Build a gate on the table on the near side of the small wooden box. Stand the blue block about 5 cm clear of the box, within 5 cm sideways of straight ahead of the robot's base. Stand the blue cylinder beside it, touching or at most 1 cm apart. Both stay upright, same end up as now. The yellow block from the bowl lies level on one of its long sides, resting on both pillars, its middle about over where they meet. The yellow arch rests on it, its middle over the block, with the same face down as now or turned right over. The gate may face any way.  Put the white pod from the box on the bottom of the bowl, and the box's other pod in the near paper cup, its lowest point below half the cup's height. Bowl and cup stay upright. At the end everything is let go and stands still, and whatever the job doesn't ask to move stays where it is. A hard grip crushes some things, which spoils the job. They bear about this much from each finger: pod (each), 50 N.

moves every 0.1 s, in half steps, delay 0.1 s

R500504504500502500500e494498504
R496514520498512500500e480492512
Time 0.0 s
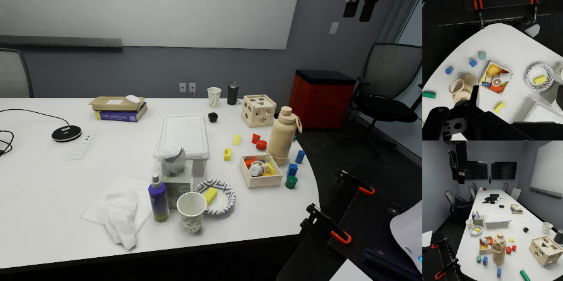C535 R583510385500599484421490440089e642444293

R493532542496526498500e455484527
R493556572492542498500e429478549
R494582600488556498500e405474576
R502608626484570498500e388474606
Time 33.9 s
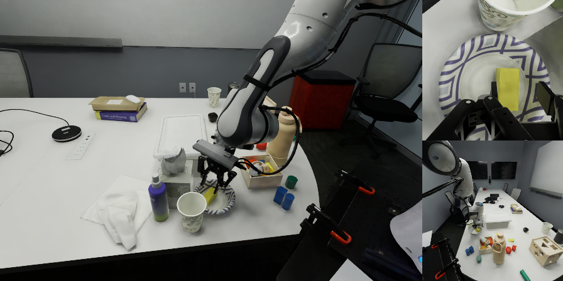C535 R503637370474594478416489553051e579483366

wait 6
R502500504
R502500504
R500526502502502500500
R500552502502506500500
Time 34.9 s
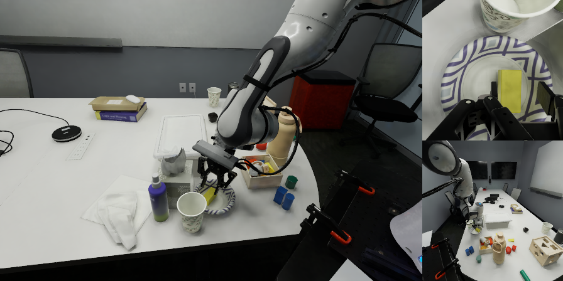C535 R503638370475594477416490553051e578483366

R498562500
R494564502
R490552504
R488540506
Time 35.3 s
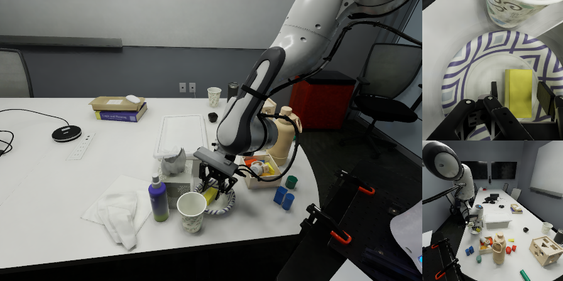C535 R505645369476594477417492555051e576488367

R488526508
R490516508
R492510508
R494506508
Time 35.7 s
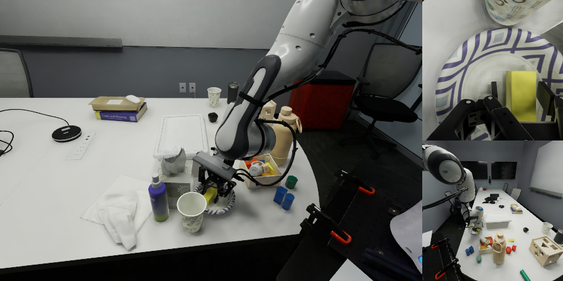C535 R504648369475594477417492555051e575491368

R494506508
R496506504
R498506502
hold
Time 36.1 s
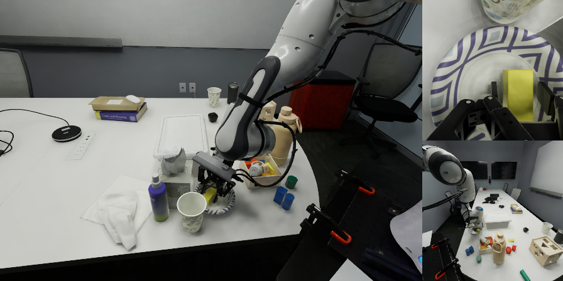C535 R503648370474594478418490556051e575492369

hold
hold
hold
hold
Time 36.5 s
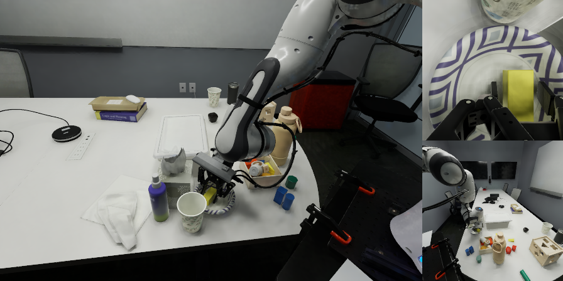C535 R503649370474594479417490555051e575492369

hold
hold
R502498500500500500460
R502498500500500500460
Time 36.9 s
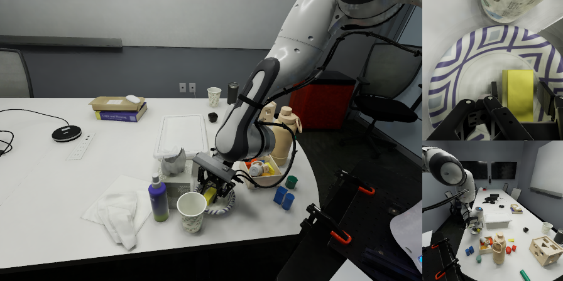C535 R503649370474594479417490555048e575492369

R502498500500500500460
R502498500500500500463
R502498500500500500471
R502498500500500500471
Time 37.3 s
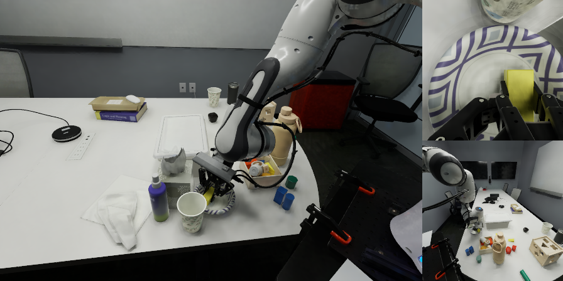C535 R503649370474594479417490555029e575492369

R502498500500500500471
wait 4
R502472500500496498490
R504446500500492498490
R528414497498472496490
R554390491498452494490
R596384488496436492490
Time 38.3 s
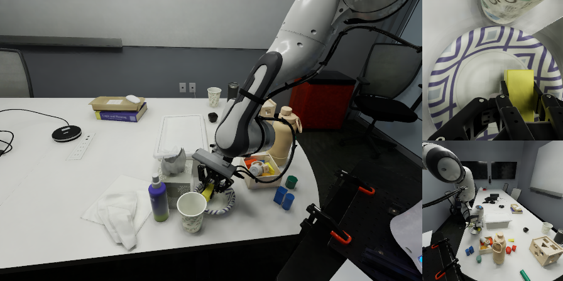C535 R504642371477594477412489546029e578486367

R628388484498428492490
R654404481498422490490
R666418477498420490490
R669434473500420492490
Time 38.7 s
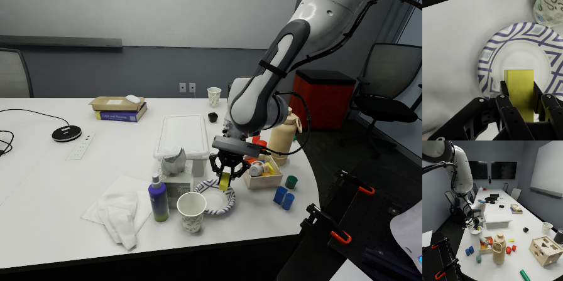C535 R519631372488595472401492515029e587474365

R667442473500420492490
R667454473502418492490
R666462475502418494490
R666476479504418494490
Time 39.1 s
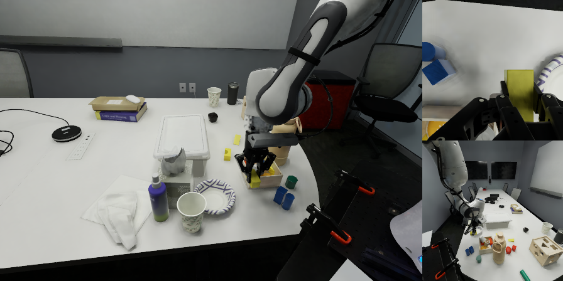C535 R545625369505596471405496468029e596464361

R668488485504420494490
R642510489504430494490
R610528492504440498490
R562538495504460500490
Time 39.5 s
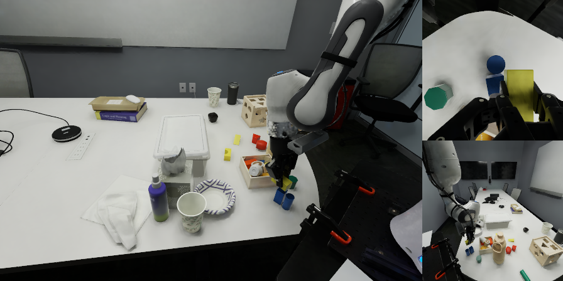C535 R566626368518596477421499438029e600460358

R526542496502478502490
R502532496500490502490
R492520500
R490512504
